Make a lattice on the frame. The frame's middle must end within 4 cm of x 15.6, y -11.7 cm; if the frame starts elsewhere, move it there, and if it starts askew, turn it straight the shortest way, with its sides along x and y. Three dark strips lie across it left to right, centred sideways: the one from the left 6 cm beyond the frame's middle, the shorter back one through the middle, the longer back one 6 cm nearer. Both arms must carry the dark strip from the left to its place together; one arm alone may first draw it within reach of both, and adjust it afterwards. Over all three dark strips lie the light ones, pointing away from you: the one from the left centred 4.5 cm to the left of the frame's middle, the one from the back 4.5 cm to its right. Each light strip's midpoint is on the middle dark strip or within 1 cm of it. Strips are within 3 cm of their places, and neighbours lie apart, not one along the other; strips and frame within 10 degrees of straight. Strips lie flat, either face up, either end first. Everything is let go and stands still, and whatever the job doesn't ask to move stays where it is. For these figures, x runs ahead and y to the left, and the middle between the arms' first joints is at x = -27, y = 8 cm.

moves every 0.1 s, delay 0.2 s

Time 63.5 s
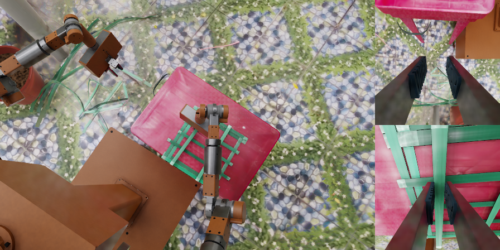C578 R514785306500600500582500443013e522714228 L427765364529594482446501416027e343712333

R502500500
hold
hold
hold
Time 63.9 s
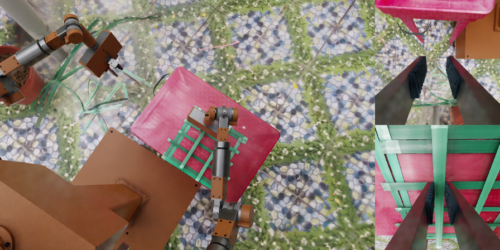C578 R520785304500600500584500446014e527714226 L427765364529594482446501416027e343712333

hold
R501503500
R501507500
R500508499
R500507499
R500506500
R499505500
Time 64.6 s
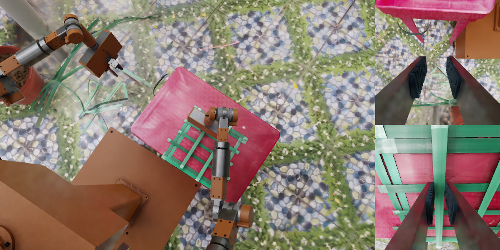C578 R520787304500600500584500446014e527714226 L427765364529594482446501416027e343712333

R499503500500500500515
R500501500500500500515
R500500500500500500511
hold
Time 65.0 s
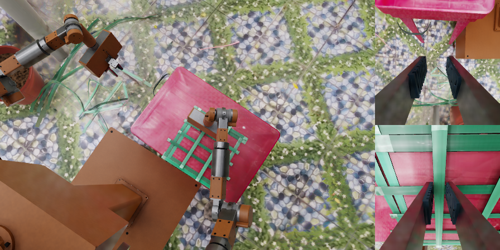C578 R520788304500600500584500446022e526714226 L427765364529594482446501416027e343712333

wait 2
R500494499
R500488500
R508484490
R516481478
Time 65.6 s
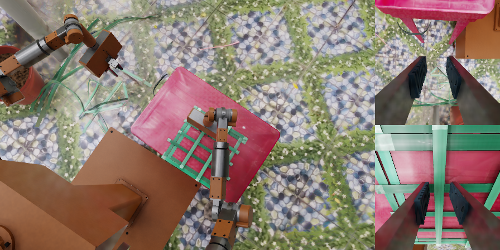C578 R519787304500600500584500446028e527714225 L427765364529594482446501416027e343712333

R522478470
R525475466
R526474465
R526474466
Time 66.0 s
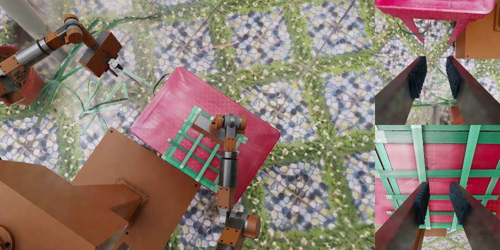C578 R526778294500600500585500447028e534716218 L427765364529594482446501416027e343712333

R526474466
R526474465
R525475466
R525475467
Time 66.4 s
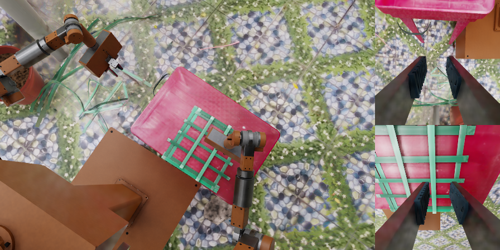C578 R536766279500600500584500446028e543717206 L427765364529594482446501416027e343712333

R521479473
R516484479
R509492489
R503499498
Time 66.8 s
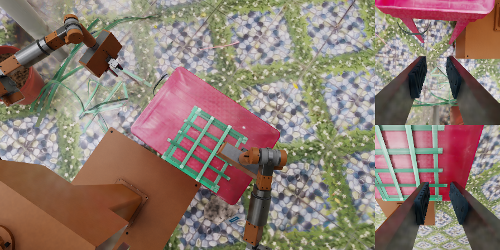C578 R545756266500600500584500446028e551715196 L427765364529594482446501416027e343712333

hold
hold
hold
hold
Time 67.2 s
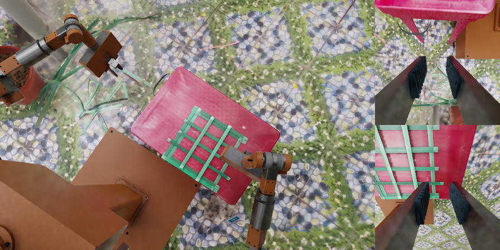C578 R547755264500600500584500446028e552714194 L427765364529594482446501416027e343712333

hold
hold
hold
hold
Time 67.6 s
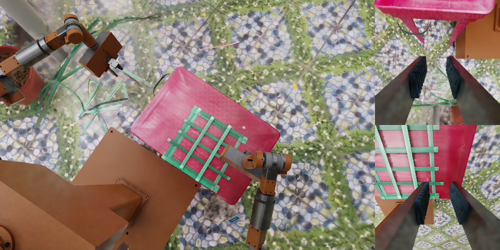C578 R547755264500600500584500446028e552714194 L427765364529594482446501416027e343712333

hold
hold
hold
hold
